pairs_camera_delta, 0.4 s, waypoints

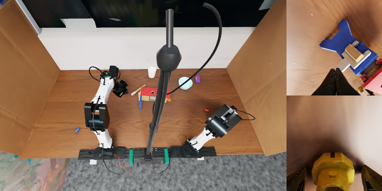R 503 237 1021, -1 54 84, -14 83 -54, 59. L -114 -22 981, 43 31 85, 62 -78 -3, 0. Camera 995, 1 -55 -84

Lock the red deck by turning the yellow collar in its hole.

R: position x=+1 y=+2 z=+1 rotation rx=-0.3 ry=+0.1 rz=-0.7 grip=-34 | L: position x=+0 y=+0 z=-1 rotation rx=+0.1 ry=+0.0 rz=+0.3
